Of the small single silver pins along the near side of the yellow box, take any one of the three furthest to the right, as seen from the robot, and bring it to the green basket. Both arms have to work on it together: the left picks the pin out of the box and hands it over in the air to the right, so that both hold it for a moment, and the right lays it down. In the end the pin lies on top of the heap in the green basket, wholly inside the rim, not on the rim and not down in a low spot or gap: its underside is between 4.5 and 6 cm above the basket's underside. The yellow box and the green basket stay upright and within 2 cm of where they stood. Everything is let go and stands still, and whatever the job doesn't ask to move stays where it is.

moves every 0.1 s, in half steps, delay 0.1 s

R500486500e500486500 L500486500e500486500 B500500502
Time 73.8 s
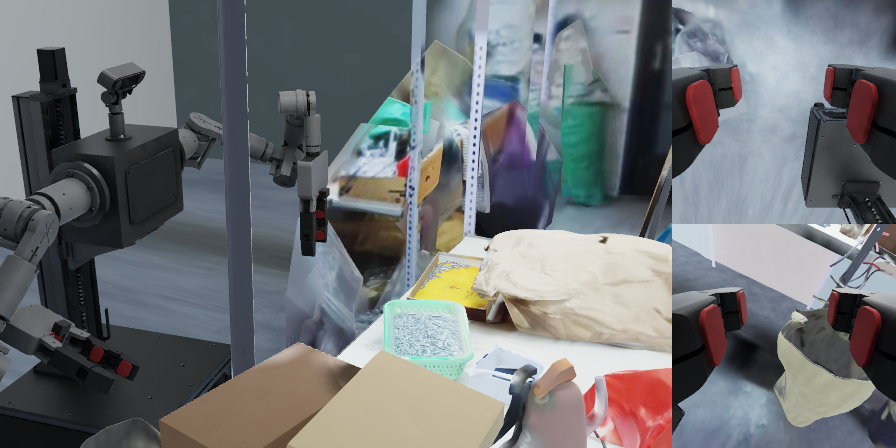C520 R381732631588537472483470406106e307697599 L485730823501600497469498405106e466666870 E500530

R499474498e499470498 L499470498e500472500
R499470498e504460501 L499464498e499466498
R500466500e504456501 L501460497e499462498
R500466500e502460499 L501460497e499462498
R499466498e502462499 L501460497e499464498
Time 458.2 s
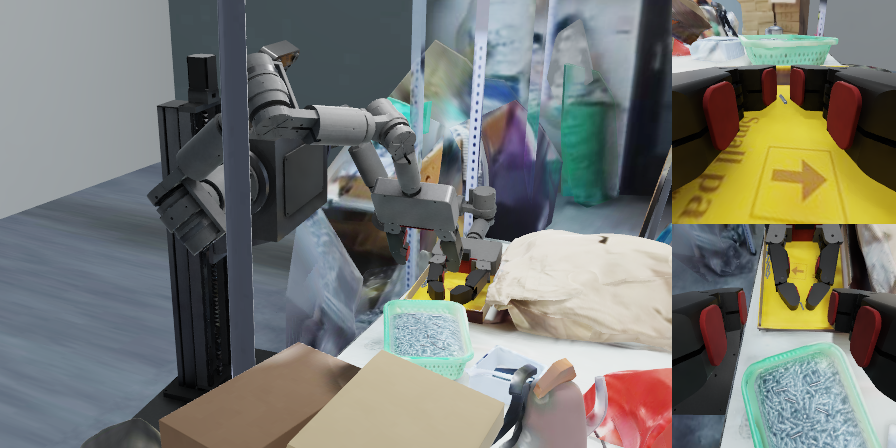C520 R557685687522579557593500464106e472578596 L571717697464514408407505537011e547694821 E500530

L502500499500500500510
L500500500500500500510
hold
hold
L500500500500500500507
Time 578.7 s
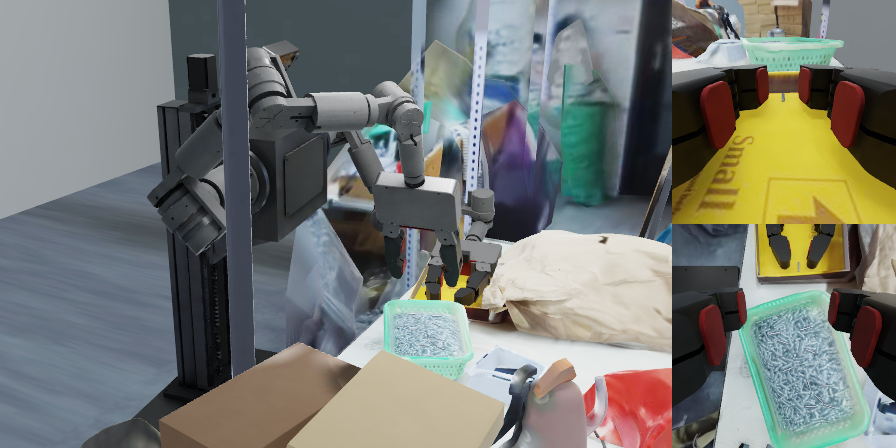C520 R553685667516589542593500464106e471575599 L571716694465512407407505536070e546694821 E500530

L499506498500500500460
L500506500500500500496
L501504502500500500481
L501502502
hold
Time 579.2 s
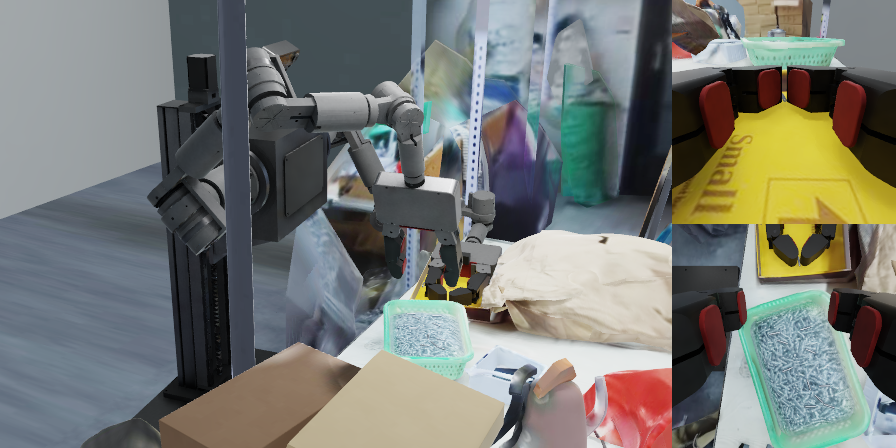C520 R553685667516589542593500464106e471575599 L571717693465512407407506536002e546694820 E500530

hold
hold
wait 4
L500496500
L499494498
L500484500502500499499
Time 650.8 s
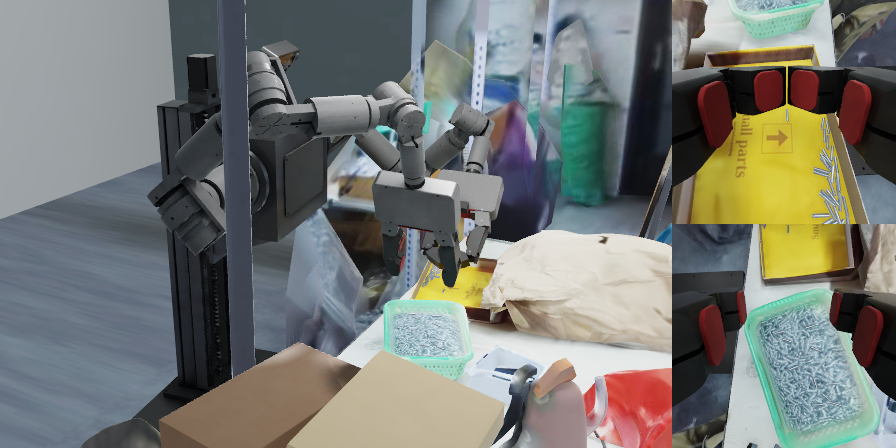C520 R550685666514589544592505462106e471577595 L573704715470566431409502542002e564674824 E500530

R500500496
R502498495497498499500
R502500495
R502500495
R500500496499500498500
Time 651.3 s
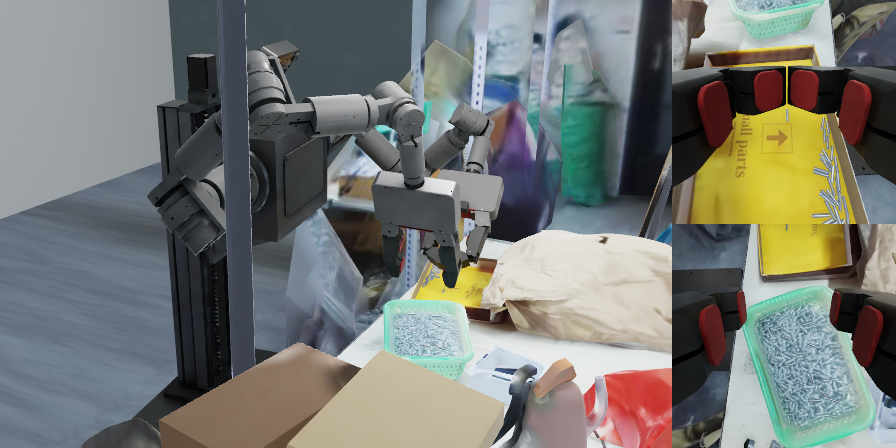C520 R552684664515589543593503463106e470577595 L573704715470566431409502542002e564674824 E500530

R500500494
R500498496
R500498496497500499500
R500500496
R500500496
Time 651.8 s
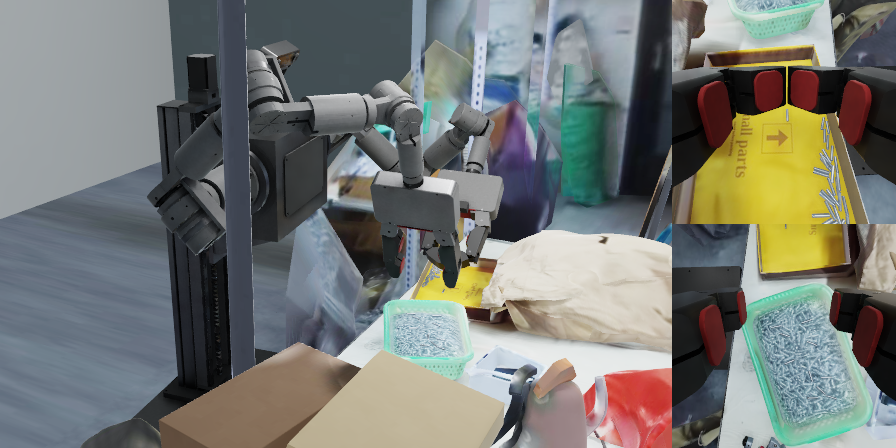C520 R551684663515589542593502463106e470576595 L573704715470566431409502542002e564674824 E500530

hold
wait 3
L496500500507488506499
L492500501514476514499
L492500501515470516499
L492500501515470516499
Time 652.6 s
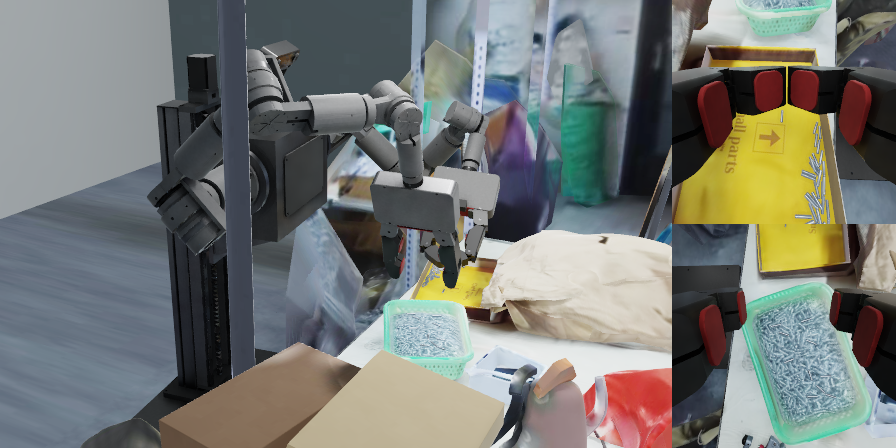C520 R551684663515589542593502463106e469576595 L571703715474569432405493529002e564673824 E500530

L492502501515472516499
L492502501517472517499
L494500500517470517499
L494500500515470516499
L494500500515472516499
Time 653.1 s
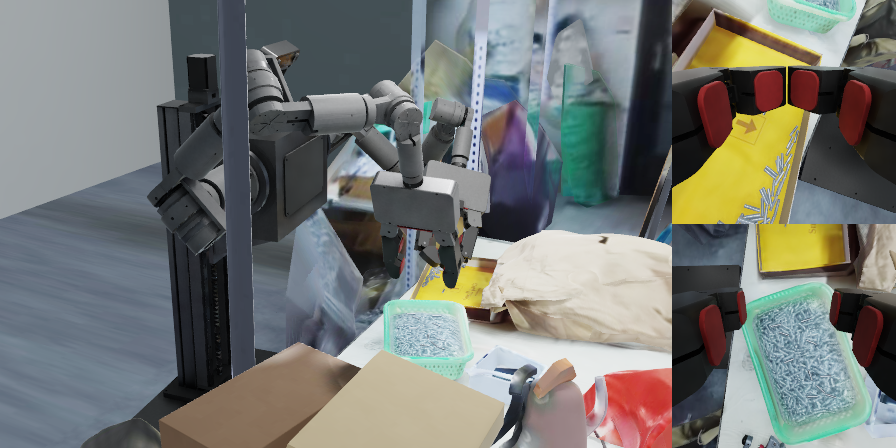C520 R551684663515589542593502463106e469576595 L569704715481575436403475500002e565672823 E500530

L494500502515472516499
L496500500515470516499
L496500500515470516499
L496500500515472518499
L498500501515472518499
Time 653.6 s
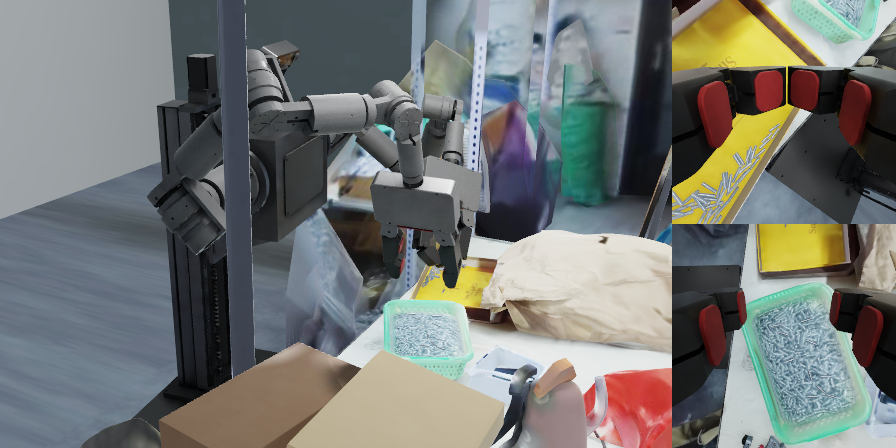C520 R551684663515589542593502463106e469576595 L567704715485580442412462471002e568668819 E500530

L498500501516472515499
L498500501516472515499
L500500500515470516499
L500500500515470516499
L500508500515472518499
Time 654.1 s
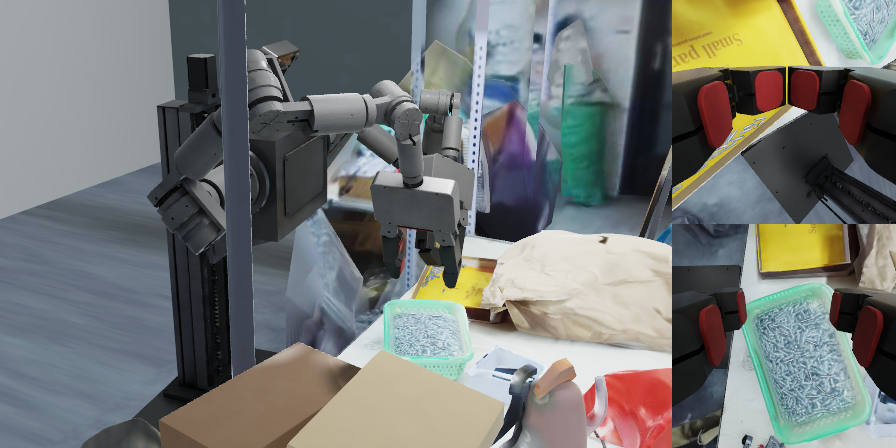C520 R551684663515589542593502463106e469576595 L567704716486586450430456443002e571662813 E500530

L502516499515472518499
L502520499511478513499
L500520500509486507499
L500518500507488506499
L500516500504490505499e501498502
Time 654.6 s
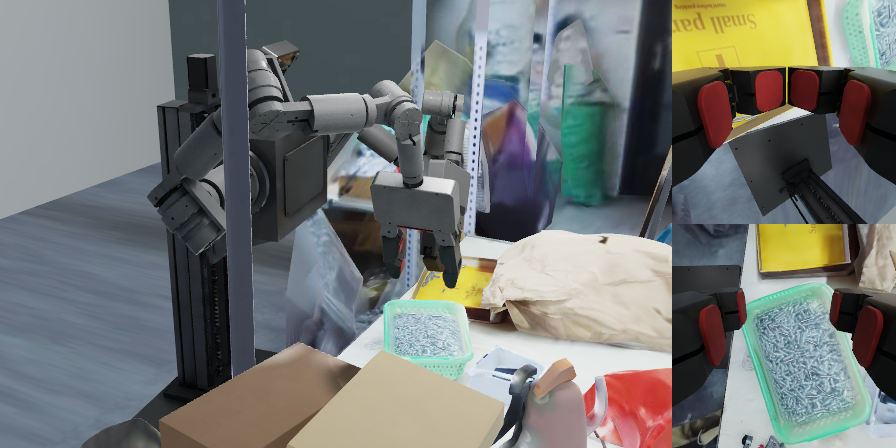C520 R551684663515589542593502463106e469576595 L567709716485589457446456428002e572660809 E500530

L500514500504492505499e501496504
L500512500504492505499
L500510500504492505499
L500510500503494503499
L500510500503494503499
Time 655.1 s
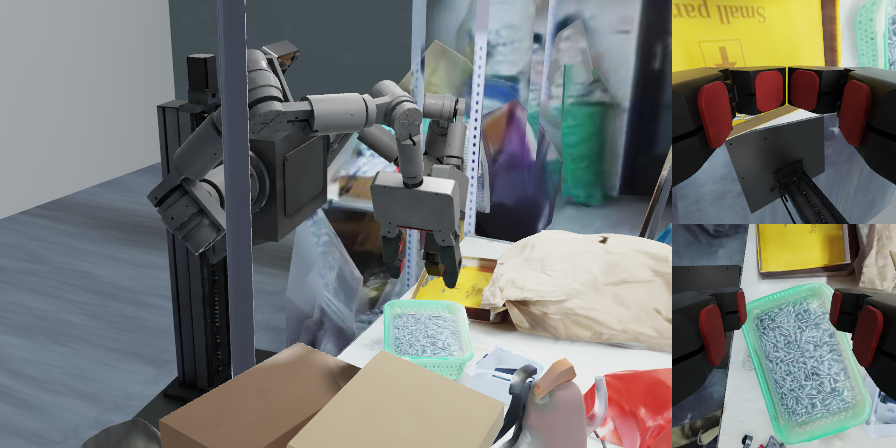C520 R551684663515589542593502463106e469576595 L567711716485590458453457423002e572660808 E500530

L500508500503496503499
L502508499503496501499
L502508499501496502499
L502506499501496502499
L500506500
